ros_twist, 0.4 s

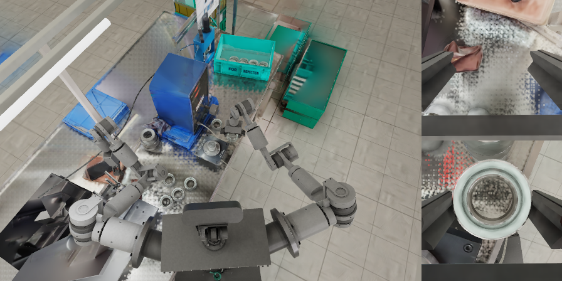R 562 -144 88, 18 -4 -98, -19 -98 1, 68. L 388 476 138, -3 -1 -100, 100 -1 -2, 74. Camera -142 -1 1390, 46 -1 -89, -6 -100 -2

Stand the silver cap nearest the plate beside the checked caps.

right_twist: {linear: {x: 0.001, y: -0.003, z: 0.058}, angular: {x: 0.00, y: -0.01, z: 0.51}}
right_gripper: {position: 0.062}
left_twist: {linear: {x: 0.000, y: 0.000, z: 0.000}, angular: {x: 0.00, y: 0.00, z: 0.00}}
left_gripper: {position: 0.074}
